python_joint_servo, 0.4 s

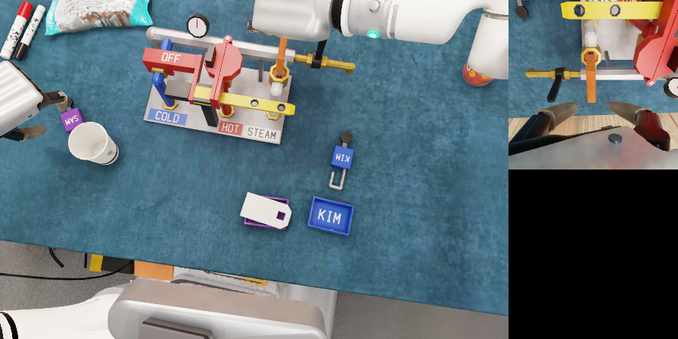R joints 87 -69 -23 -61 -107 66 17, 465 -41 248, 26 0 -97, 3 100 1, 36, tips -4 68 126, -2 127 133, -9 86 77, -27 85 72, -46 91 69. L joints -18 -47 0 -102 112 67 10, 289 315 190, 16 -13 -98, 78 -59 21, 36, tips -2 67 135, 0 126 143, 10 86 85, 28 87 81, 46 93 78. Camera 127 -52 755, 22 4 -97, 15 -99 -1
right.servo_j([1.524, -1.209, -0.409, -1.069, -1.860, 1.148, 0.294])
right.gripper.move(0.036)
right.move_thumb(-0.004, 0.068, 0.126)
right.move_index(-0.002, 0.127, 0.133)
right.move_middle(-0.009, 0.086, 0.077)
right.move_ring(-0.027, 0.085, 0.072)
right.move_little(-0.046, 0.091, 0.069)
left.servo_j([-0.310, -0.820, 0.005, -1.774, 1.954, 1.177, 0.183])
left.gripper.move(0.036)
left.move_thumb(-0.002, 0.067, 0.135)
left.move_index(0.000, 0.126, 0.143)
left.move_middle(0.010, 0.086, 0.085)
left.move_ring(0.028, 0.087, 0.081)
left.move_little(0.046, 0.093, 0.078)

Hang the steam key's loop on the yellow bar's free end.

right.servo_j([1.518, -1.231, -0.413, -1.043, -1.864, 1.141, 0.288])
right.gripper.move(0.034)
left.gripper.move(0.042)
left.move_thumb(-0.002, 0.068, 0.135)
left.move_index(0.000, 0.125, 0.142)
